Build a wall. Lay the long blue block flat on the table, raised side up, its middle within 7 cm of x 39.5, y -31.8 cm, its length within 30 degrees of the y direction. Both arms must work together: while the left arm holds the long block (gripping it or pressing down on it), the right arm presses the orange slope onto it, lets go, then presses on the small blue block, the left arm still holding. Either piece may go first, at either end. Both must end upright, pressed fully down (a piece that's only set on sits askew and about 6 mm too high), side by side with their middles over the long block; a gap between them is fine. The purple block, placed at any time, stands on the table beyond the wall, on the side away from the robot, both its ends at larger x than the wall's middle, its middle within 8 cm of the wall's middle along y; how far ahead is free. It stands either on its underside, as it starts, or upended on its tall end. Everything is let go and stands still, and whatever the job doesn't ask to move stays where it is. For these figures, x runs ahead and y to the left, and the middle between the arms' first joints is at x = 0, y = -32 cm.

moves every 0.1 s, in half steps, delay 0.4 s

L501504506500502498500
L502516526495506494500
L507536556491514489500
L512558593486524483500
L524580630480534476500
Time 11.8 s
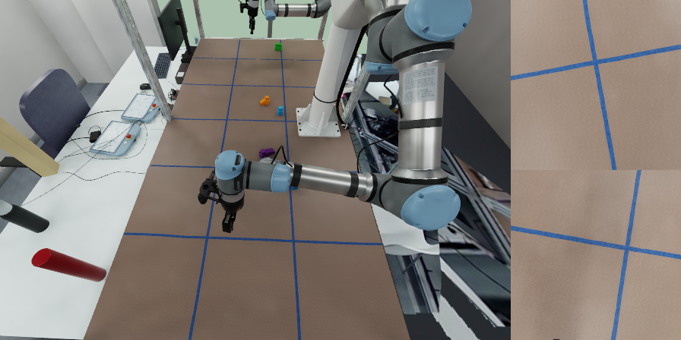C555 R490693720488599503489496599088 L478688330495600495523506597088

L539602665475544470500
L559618694473552466500
L585628717471560462500
L573600672477548472500
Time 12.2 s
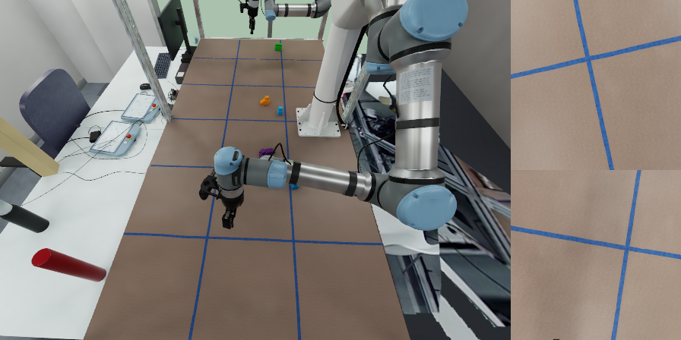C555 R490693720488599503489496599088 L479692336499600492528508596088

L596602682477554472500
L619602690477558472500
L600580652482548477500
L625584666482554476500
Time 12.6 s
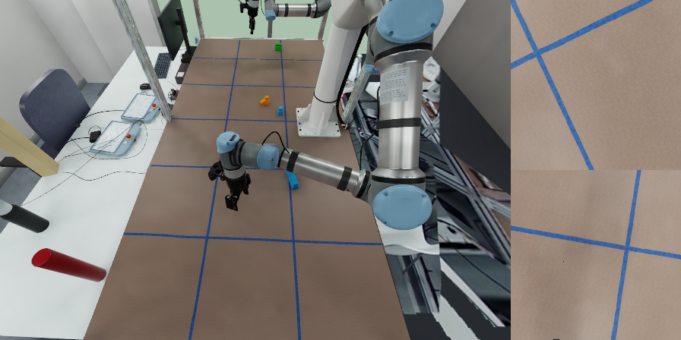C555 R490693720488599503489496599088 L485705357510598481548512587088

L650582672482560474500
L677582681484566473500
L645562644488552479500
L657554639490554479500
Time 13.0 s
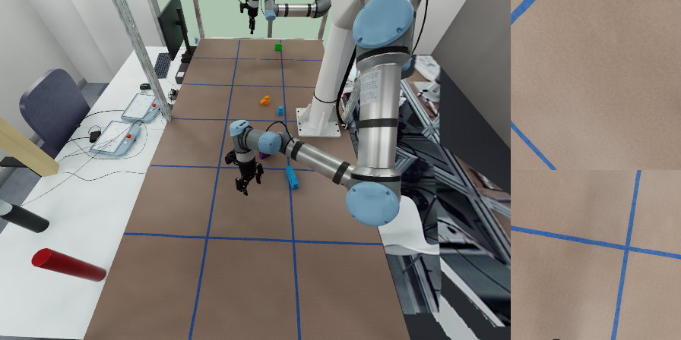C555 R490693720488599503489496599088 L497717378515594469568513573088

L662544628492552481500
L668538624494554480500
L664530612496550482500
L643522594497544484500
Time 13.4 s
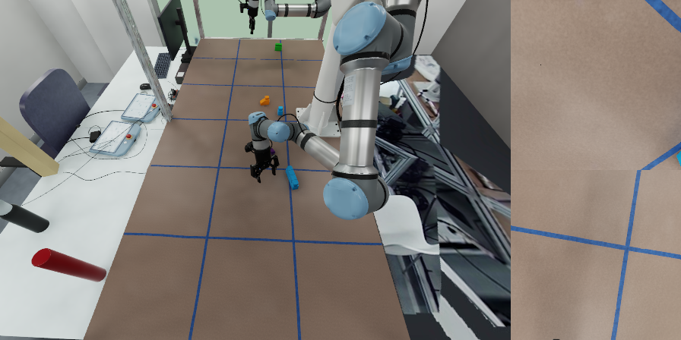C555 R490693720488599503489496599088 L515726398516590459584510553088

L610514569499532488500
L572508544499522492500
L542504526500512496500
L521502514500506498500
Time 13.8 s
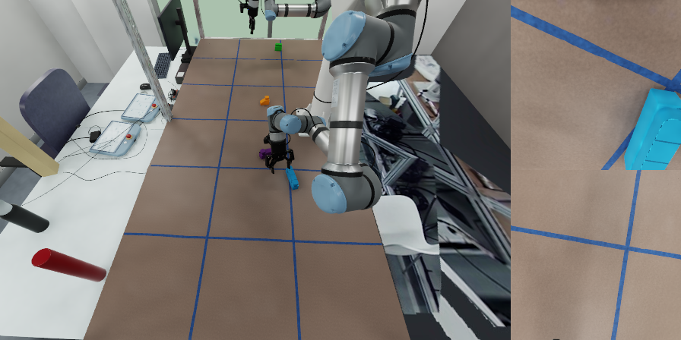C555 R490693720488599503489496599088 L534731413513587453594504534088

L511500507
L504500504
hold
hold
